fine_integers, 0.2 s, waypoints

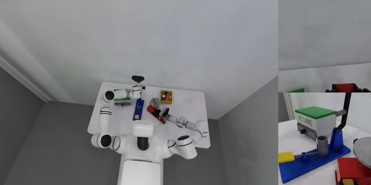R 400 -95 48, 52 64 -57, 78 -63 0, 20. L 548 40 260, 62 -8 -78, -12 -99 1, 32. Camera -170 18 1379, 51 3 -86, 6 -100 0
40001,-9484,4817,-22374,-10677,-11667,1997,54816,3960,25973,29197,-1775,10153,3198

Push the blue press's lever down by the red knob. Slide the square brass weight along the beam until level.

40001,-9484,4817,-22389,-10669,-11669,1266,51957,4359,26413,29474,-1823,9544,2660
